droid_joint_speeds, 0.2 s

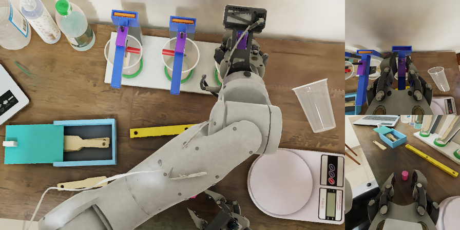R joints -79 -27 13 -112 -64 14 -19, 204 -61 57, 52 79 -32, 84 -54 2, 45. L joints 53 -111 -45 -73 101 49 -60, 529 -94 196, 80 2 -59, 3 -100 0, 19. Camera 227 -1 1007, 16 2 -99, 14 -99 0

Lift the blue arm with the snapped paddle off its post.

[0.00, 0.00, 0.00, 0.00, 0.00, 0.00, 0.00, 0.63, -0.03, 0.00, 0.01, -0.04, 0.05, 0.00, -0.10, 1.00]
